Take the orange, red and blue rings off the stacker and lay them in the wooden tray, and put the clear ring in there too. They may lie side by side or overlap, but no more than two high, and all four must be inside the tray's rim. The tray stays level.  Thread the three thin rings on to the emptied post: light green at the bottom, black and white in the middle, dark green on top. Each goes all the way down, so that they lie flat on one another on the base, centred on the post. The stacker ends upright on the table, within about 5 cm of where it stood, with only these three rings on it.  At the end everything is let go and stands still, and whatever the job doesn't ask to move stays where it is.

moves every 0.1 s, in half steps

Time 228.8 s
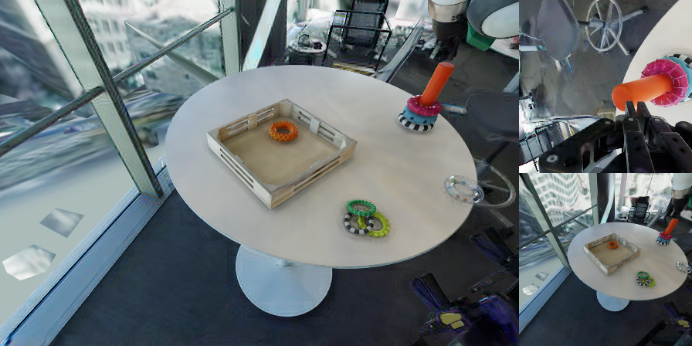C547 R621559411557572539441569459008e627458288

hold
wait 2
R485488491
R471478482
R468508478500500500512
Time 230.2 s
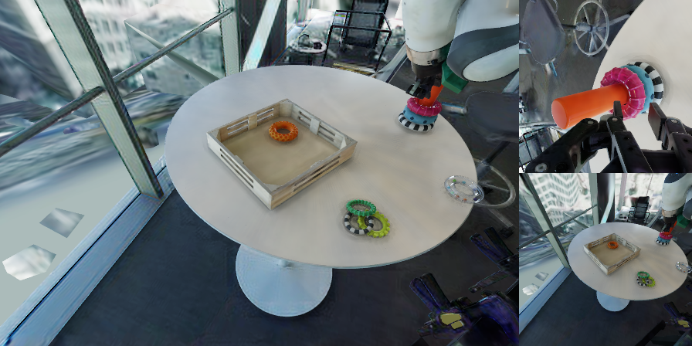C547 R615579404557574536440567457036e623462293

R494564524508498497500
R496560526508498497500
R498548528508498497500
R500540532508498497500
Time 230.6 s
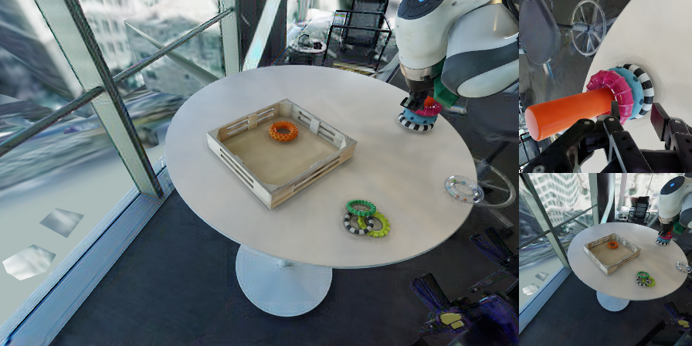C547 R615587403557574536440567457038e621465295

R502532534508498497500
R502528536510498497500
R504526536510500497500
R504526536508500497500
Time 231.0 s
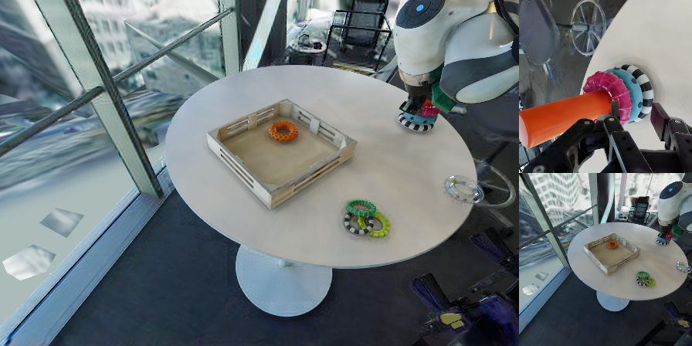C547 R616590404557574536440568457038e620467297

R502526534508498497500
R502526534508498497500
R500520532508498497500
R500516530508498497500
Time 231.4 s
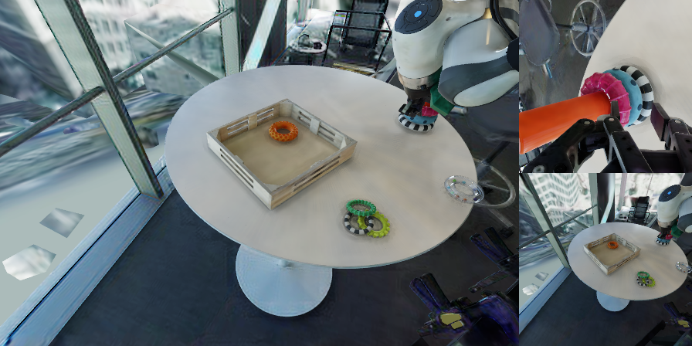C547 R617592405557574536440568457038e620468298

R498512530508498499500
R498510530508498499500
R498510528508498497500
R498510528508498497500
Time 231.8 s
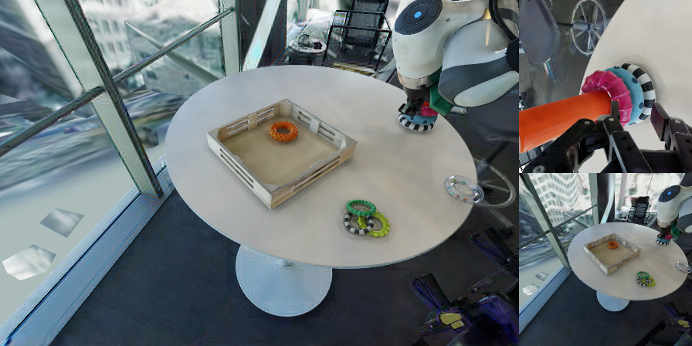C547 R617592406557573537440568458038e620468299

R498512522506500498500
R497510516
R497504510
R496500504
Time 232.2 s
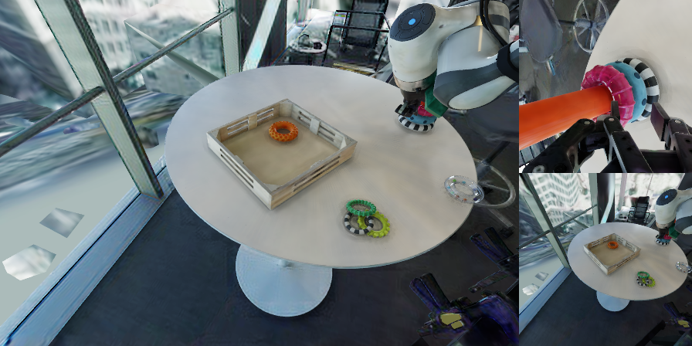C547 R617594409558572539441569459038e618470300

R498496500
R500494496
R500496496
R502496494
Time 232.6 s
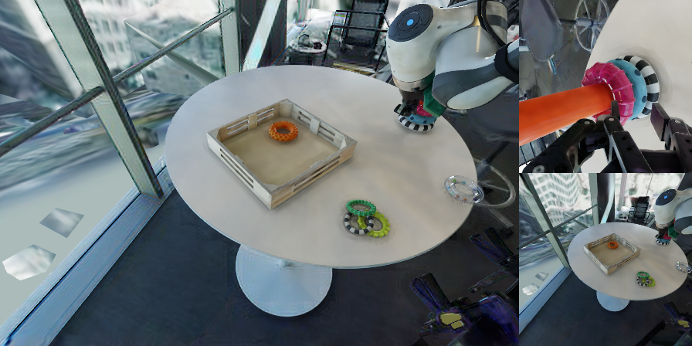C547 R617593409558572539441570459038e618471301

R502496494
R504496494
R508504505502500498500
R513512517504500496500
R511514515
R511522519502500496500
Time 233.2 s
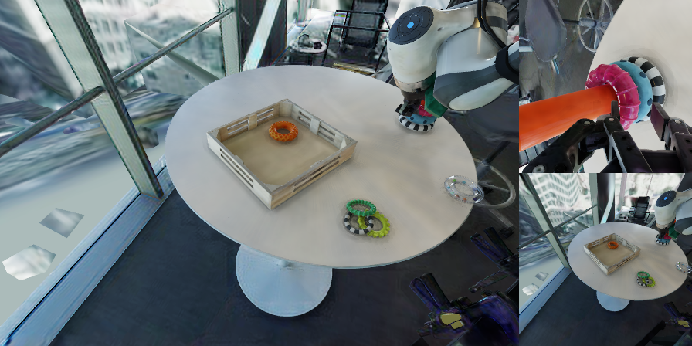C547 R619594410559570540442571460038e618471301

R508526524504500496500
R506524524
R506524524
R506522522502498498500
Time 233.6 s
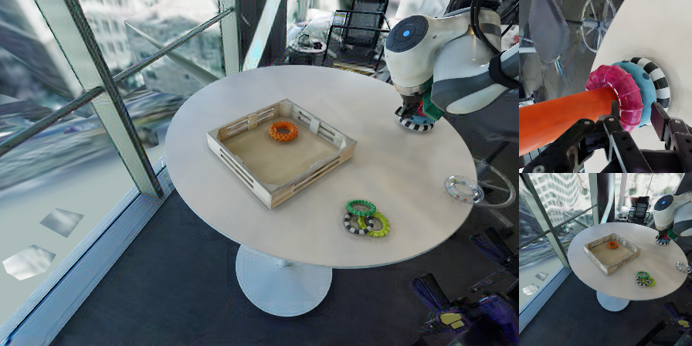C547 R620596412560569540443573461038e617474303

R503520520
R505520516
R507522512
R505520510
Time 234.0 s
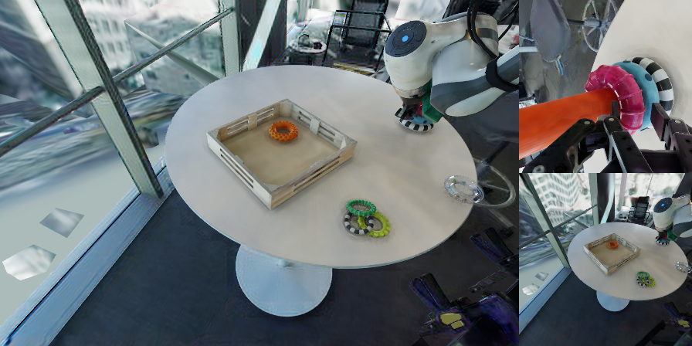C547 R622598413561568541444573461038e616475304

R503516510
R501512508
R499510508
R497508508
R497508508
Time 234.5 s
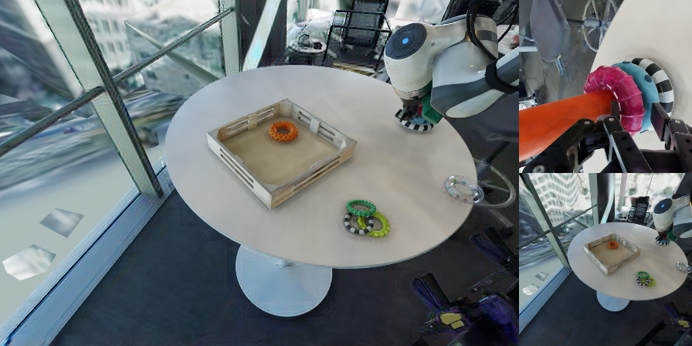C547 R622599413561568541444573461038e616476304

R499508508
R500506506
R500504504
hold
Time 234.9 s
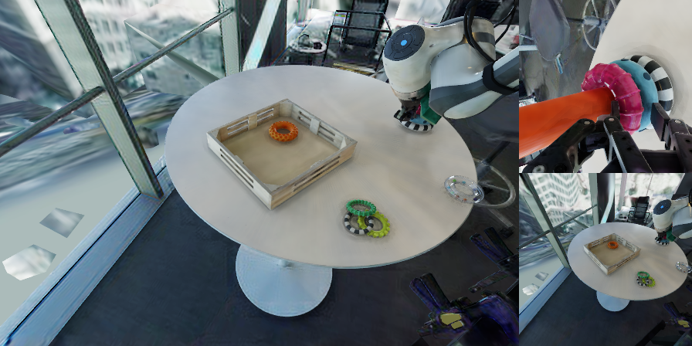C547 R622600414560568541444573461038e616476305

hold
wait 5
R500500498502500496500
R500500500504500494500
R502500500505500492500
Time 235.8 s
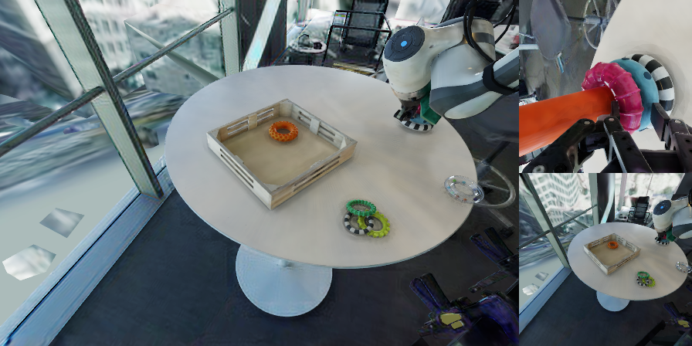C547 R622600415560567542445574462038e616477305

R502498500505502490500
R502498498505502488500
R500496500507502485500
R500496500505502488500
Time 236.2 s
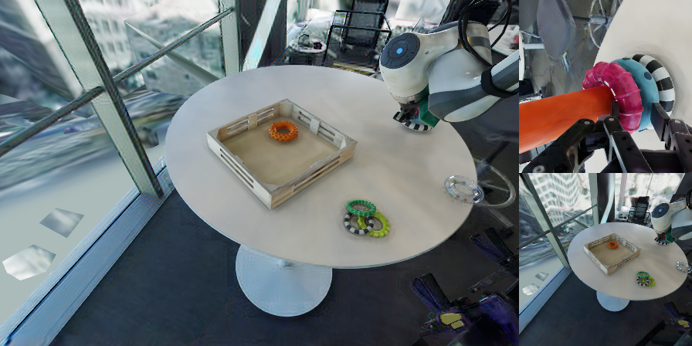C547 R622600415563565544447576463038e615478305

R500494500505502492500
R502494500504502494500
R502494500504502494500
R502494500502502494500
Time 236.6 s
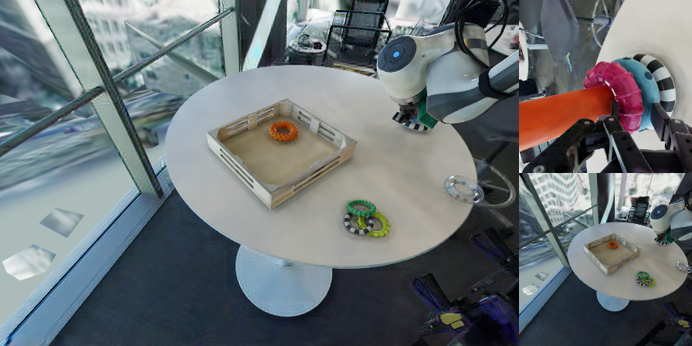C547 R622600415564563544448578464038e614478305

R502494500502502494500
R500496500
hold
hold
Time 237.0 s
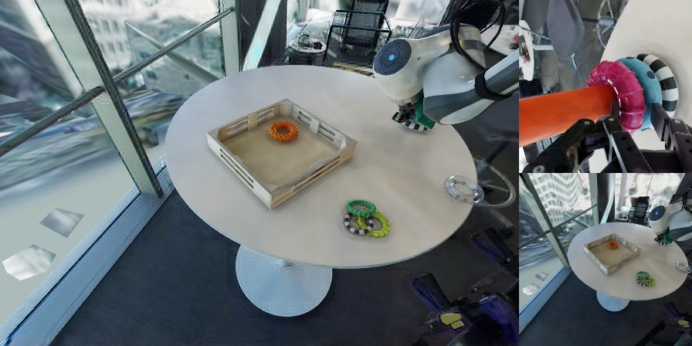C547 R622599415565561545450579465038e613479305

hold
hold
hold
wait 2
R500502496500500502491
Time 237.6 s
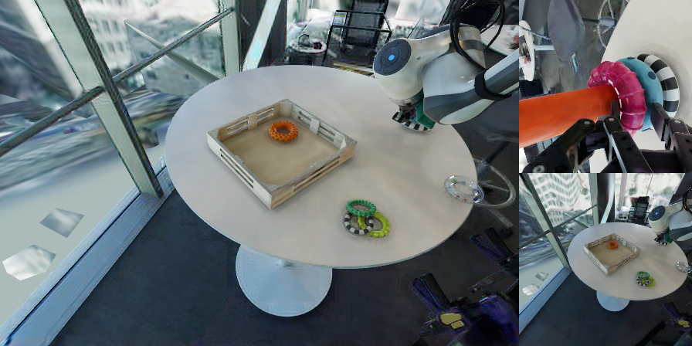C547 R622599415566561545450579465037e613479305

R500502498500500502491
R500502498500500502473
R500504498498500502479
R500504496498500502481
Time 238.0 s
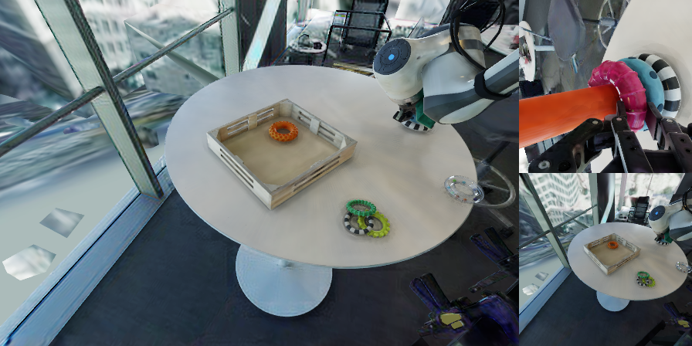C547 R622599415566561545450579466026e613479305

R500504496498500502482
R500504496498500502482
R500504496
R500504496
R500504496
R500504498
R500504498
R500504498
R500504498
R503486488
R509466479
R509438479
R507412481
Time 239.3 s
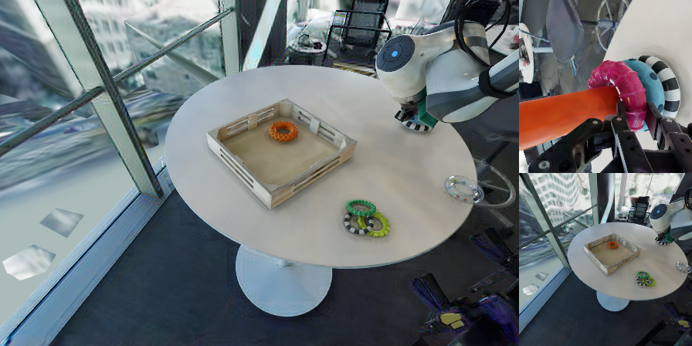C547 R622597414565562544449579466026e614476303

R503378488
R503354488
R505340486
R505338482
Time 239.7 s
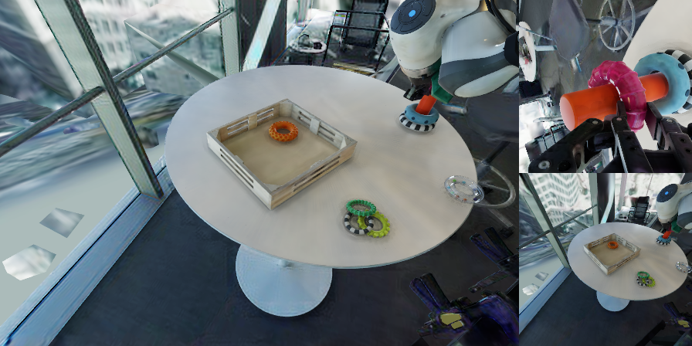C547 R622580415564563544447578466026e618468297

R503344492498498494490
R502352502498498494490
R502396500498500494490
R502434498500500494490
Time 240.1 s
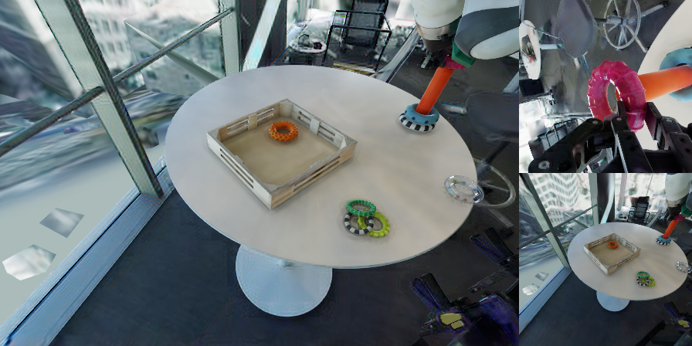C547 R622562415563563545447577465026e623461291

R502466496499500492490
R502480496499500492490
R502482496497500492490
R502482498499500492490
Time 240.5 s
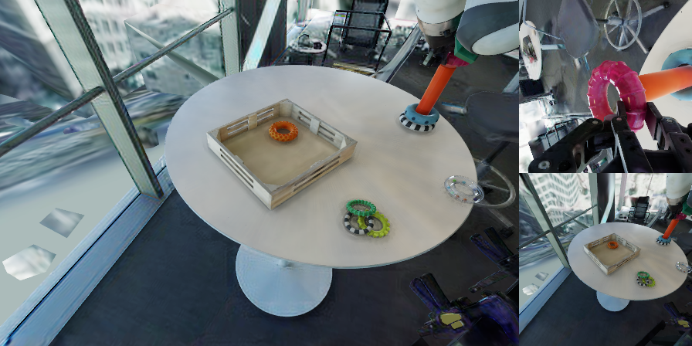C547 R622561415564563544447578465026e623461290

R502482500500500494490
R500482502
R500486504
R500490502
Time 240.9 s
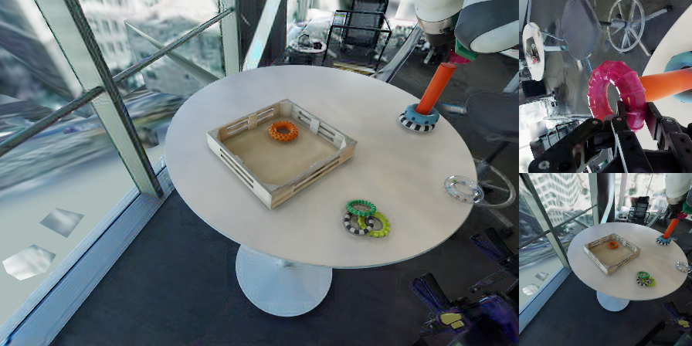C547 R622559415565562544449578465026e623461290

R500494502
hold
hold
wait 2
R477498492
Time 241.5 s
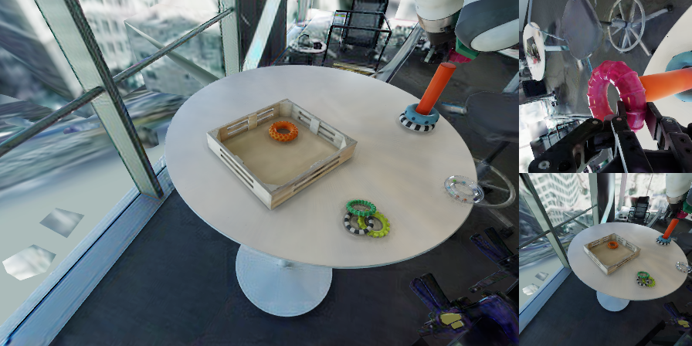C547 R622558415565562544449579465026e623460290

R457496483
R430494473
R415496466500500502490
R409500462498504506490
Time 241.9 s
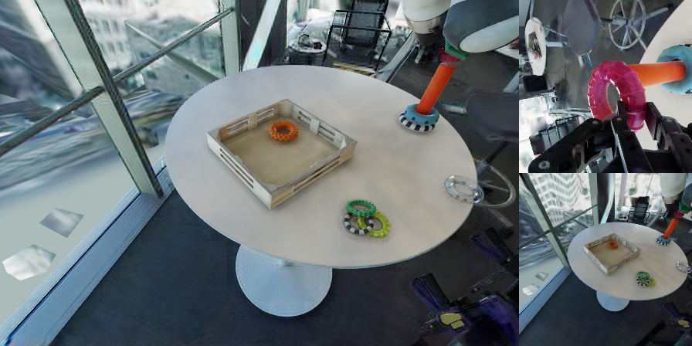C547 R612557411565561545451579463026e621460288

R409504462499506508490
R411506464499506508490
R411508466500506506490
R438512476500506506490
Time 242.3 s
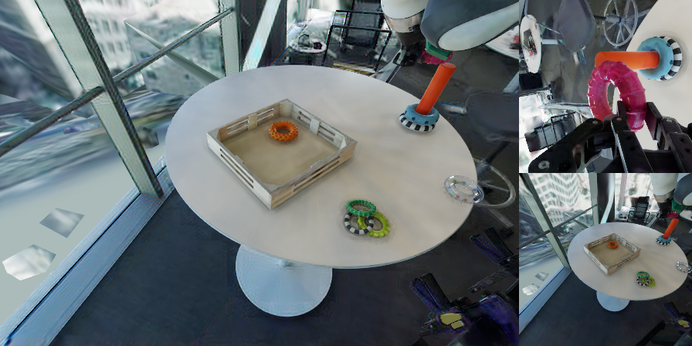C547 R598556405563563545451578461026e617461286

R436514478500508506490
R432518479500508506490
R418520476500508506490
R433520483500508506490
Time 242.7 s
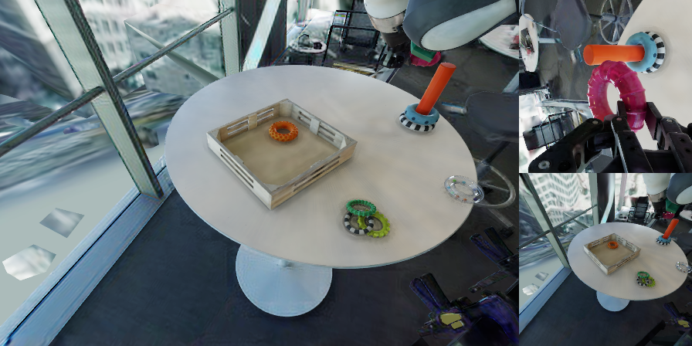C547 R589555401563564545450577461026e615461285

R429522481500508506490
R425522481498508506490
R416520478498508506490
R433520485500508506490
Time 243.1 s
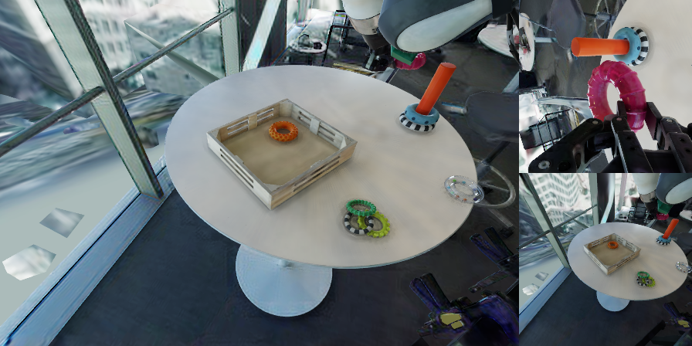C547 R578555396562565544449576460026e611463285

R429520483500508506490
R424522479500508506490
R414522476498508506490
R431522483500508506490
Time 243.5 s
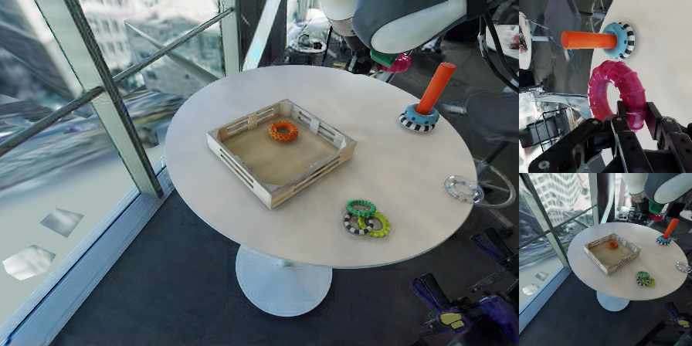C547 R567555392561566544448576460026e607466285

R427522481500508506490
R423522481498508506490
R412522476498508506490
R431522483498508504490
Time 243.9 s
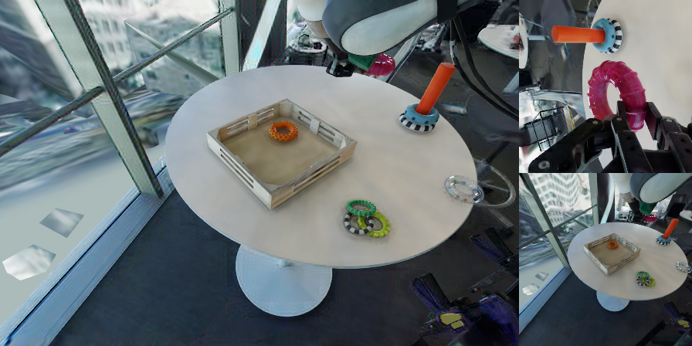C547 R557555388561567544447575460026e602469285

R427528483498508504490
R423536481498508506490
R412540478498508506490
R431538485500508506490
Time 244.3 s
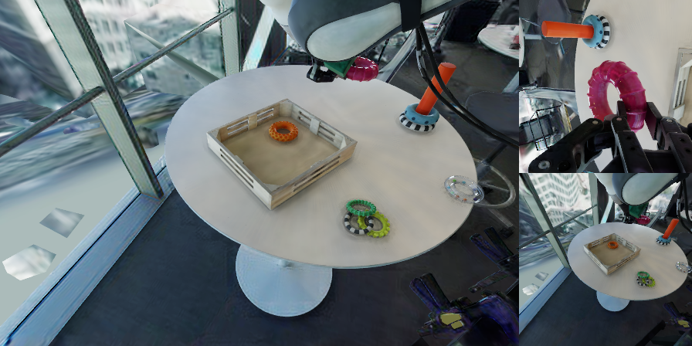C547 R547556384560567543447574459026e597474285

R435556486500508506490
R439572488498508506490
R437588486498508506490
R443602490498508506490
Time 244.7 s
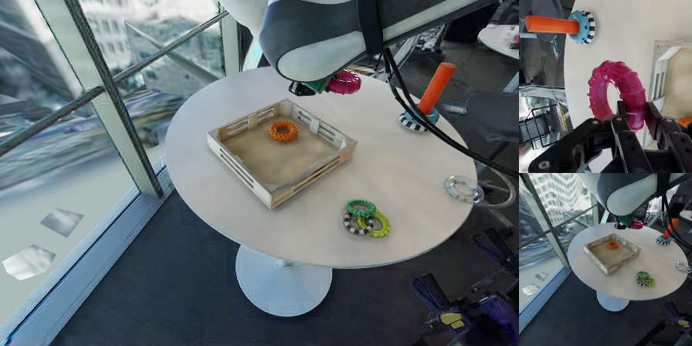C547 R538563381559568543446573458026e592480286

R449610493498508506490
R458614497498508506490
R466592502499508508490
R470594504501508508490
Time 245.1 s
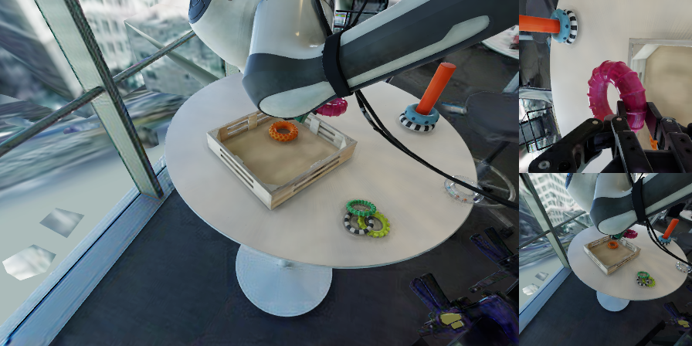C547 R534576379560569541446573458026e587488288

R472600504501506510490
R474610504501506510490
R478592504501506510490
R480596503501506510490
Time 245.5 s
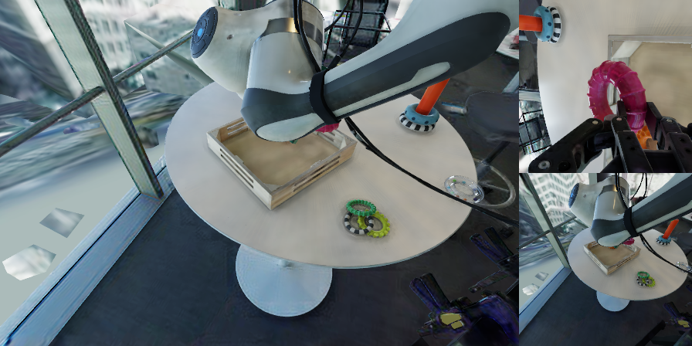C547 R532587379559569541445572458026e585494290

R480600503501506510490
R480590503501506510490
R484586505501506508490
R486580507501506508490
